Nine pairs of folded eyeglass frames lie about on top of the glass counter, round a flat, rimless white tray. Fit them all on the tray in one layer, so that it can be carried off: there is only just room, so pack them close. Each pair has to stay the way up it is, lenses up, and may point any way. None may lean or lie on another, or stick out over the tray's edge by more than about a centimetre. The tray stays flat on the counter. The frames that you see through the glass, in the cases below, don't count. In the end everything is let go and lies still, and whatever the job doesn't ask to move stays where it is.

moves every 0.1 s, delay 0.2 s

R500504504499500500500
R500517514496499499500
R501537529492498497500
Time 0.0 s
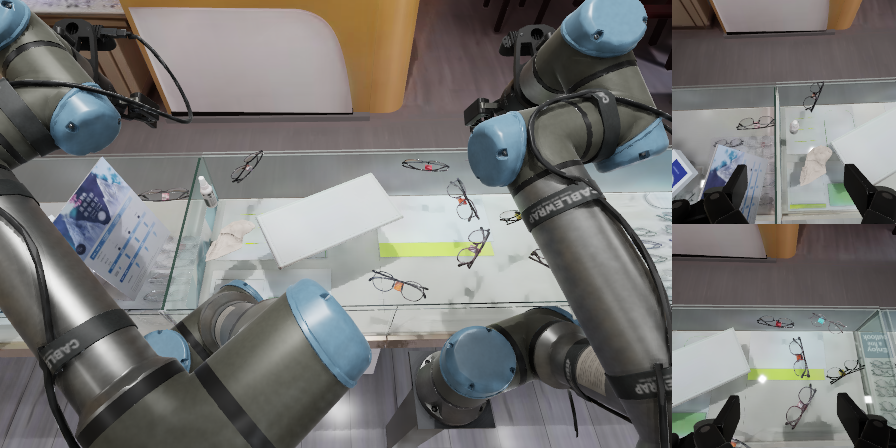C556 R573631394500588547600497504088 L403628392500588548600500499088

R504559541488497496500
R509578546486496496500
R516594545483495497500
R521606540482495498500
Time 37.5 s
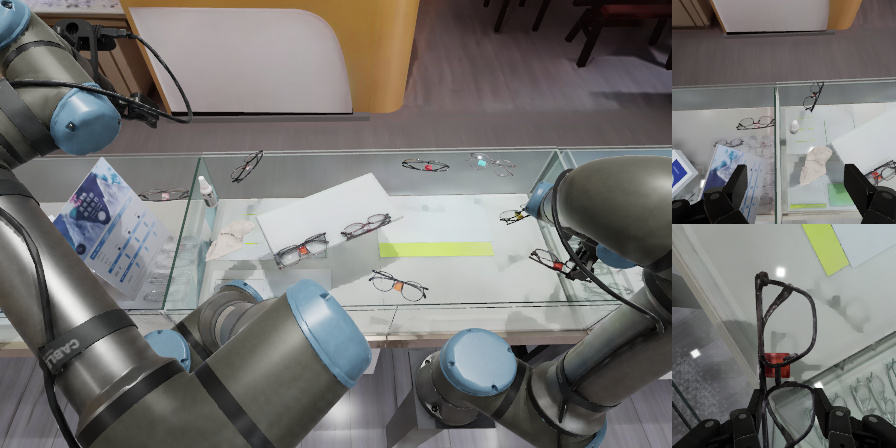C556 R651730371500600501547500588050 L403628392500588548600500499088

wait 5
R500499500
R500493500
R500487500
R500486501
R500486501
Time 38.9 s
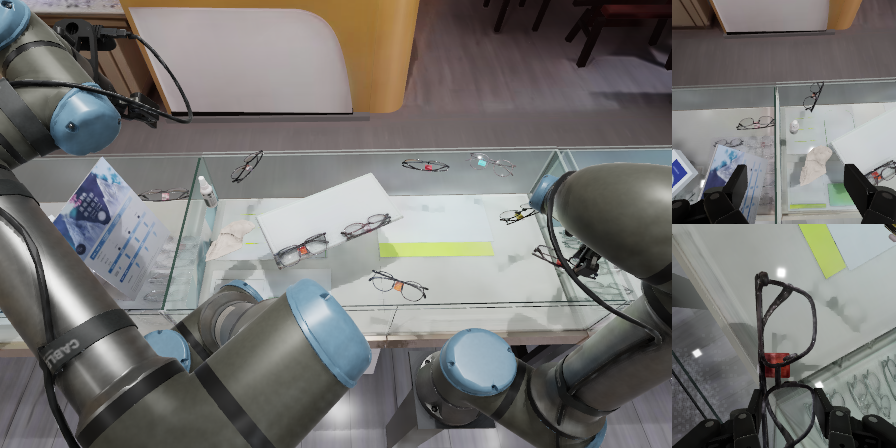C556 R650724370499600500547500588050 L403628392500588548600500499088

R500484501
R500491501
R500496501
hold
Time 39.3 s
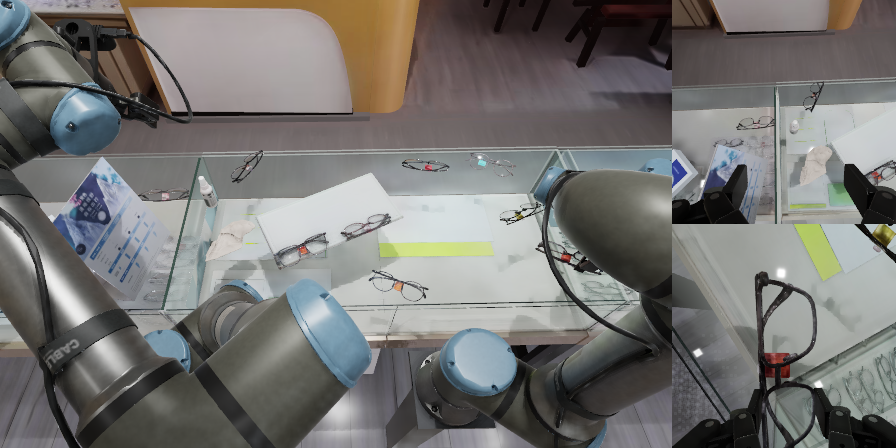C556 R650719370500600500547500588050 L403628392500588548600500499088

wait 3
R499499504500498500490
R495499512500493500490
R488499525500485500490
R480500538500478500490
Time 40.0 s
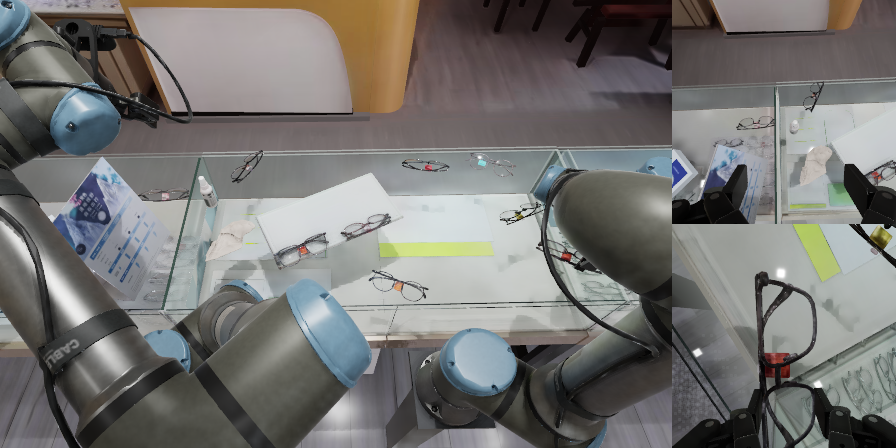C556 R650718371500600500545500589050 L403628392500588548600500499088

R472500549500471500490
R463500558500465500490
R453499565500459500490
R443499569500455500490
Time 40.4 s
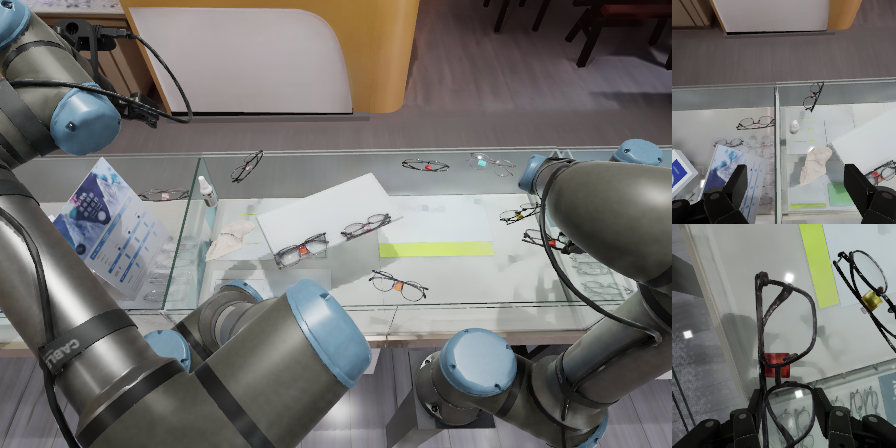C556 R642718385499600501518499598050 L403628392500588548600500499088

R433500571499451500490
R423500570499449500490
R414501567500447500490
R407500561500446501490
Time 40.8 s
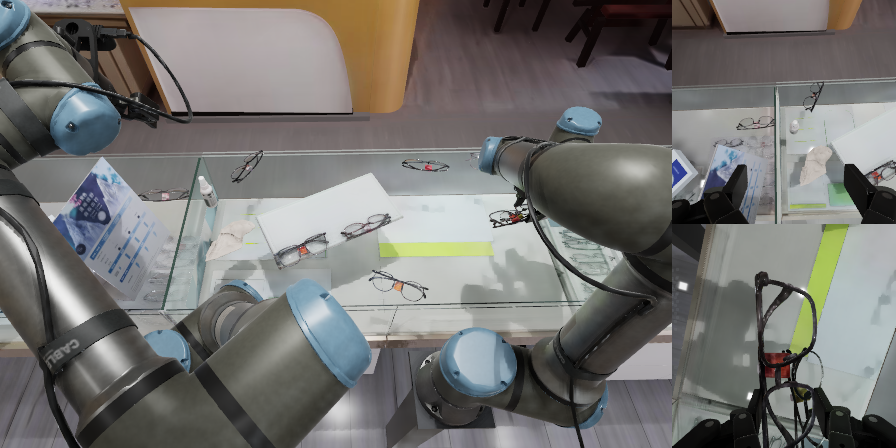C556 R620717410499600500462500592050 L403628392500588548600500499088

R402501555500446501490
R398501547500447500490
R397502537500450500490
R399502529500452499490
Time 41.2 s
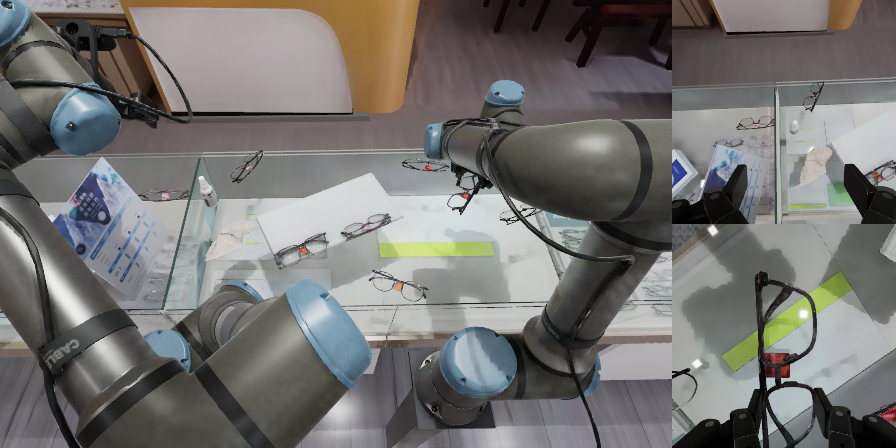C556 R586717430499600499412499548050 L403628392500588548600500499088

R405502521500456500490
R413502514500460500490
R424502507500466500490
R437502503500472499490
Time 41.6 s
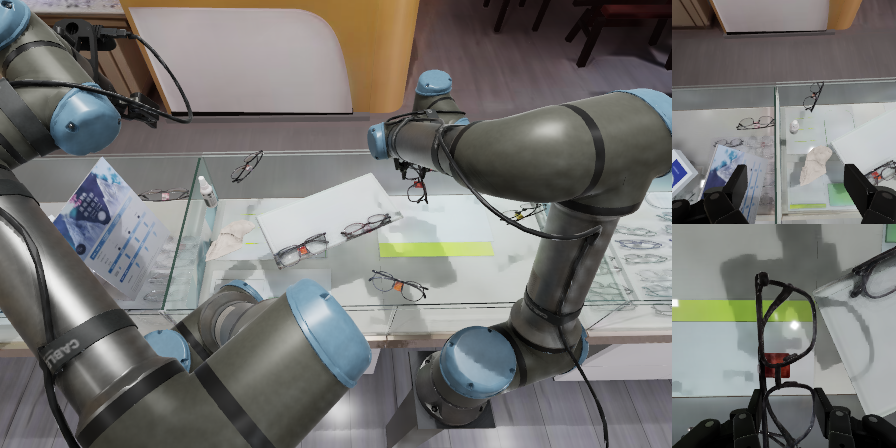C556 R549718440499600499400499490050 L403628392500588548600500499088

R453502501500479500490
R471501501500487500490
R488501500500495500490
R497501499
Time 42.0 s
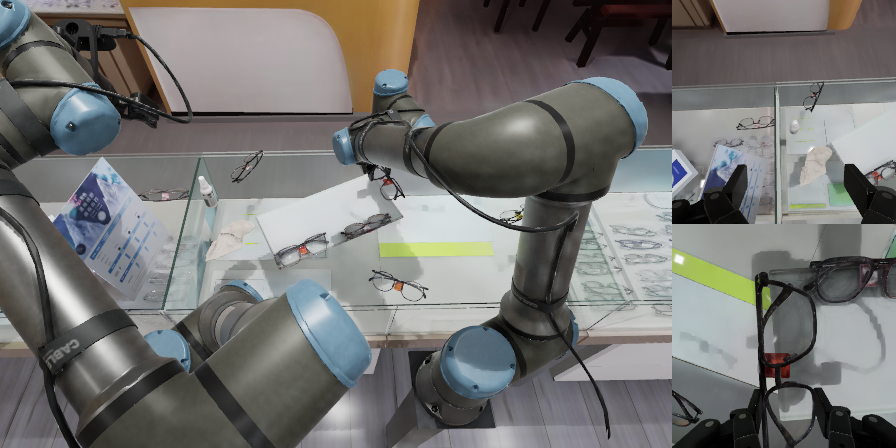C556 R528718440500600499409500458050 L403628392500588548600500499088

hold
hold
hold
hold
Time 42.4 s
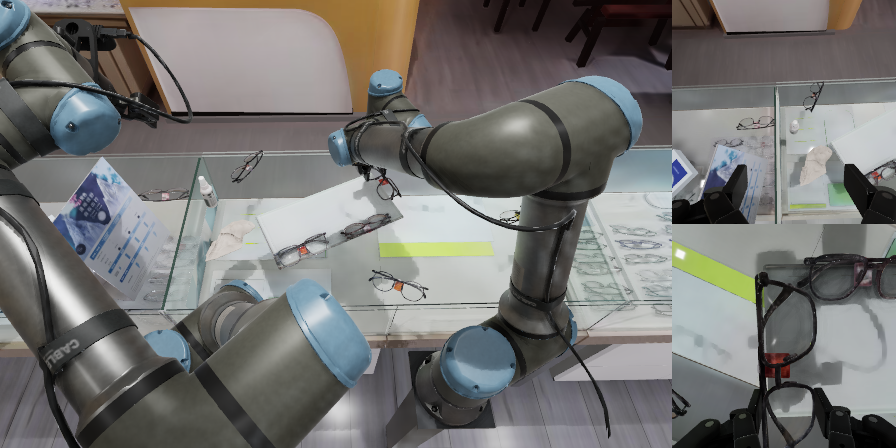C556 R526718440500600499410500456050 L403628392500588548600500499088

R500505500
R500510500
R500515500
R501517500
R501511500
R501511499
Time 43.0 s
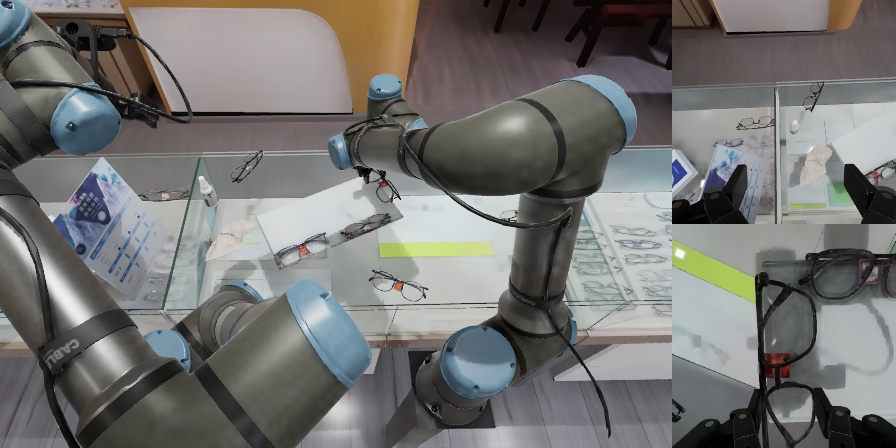C556 R526721440500600500410500456050 L403628392500588548600500499088

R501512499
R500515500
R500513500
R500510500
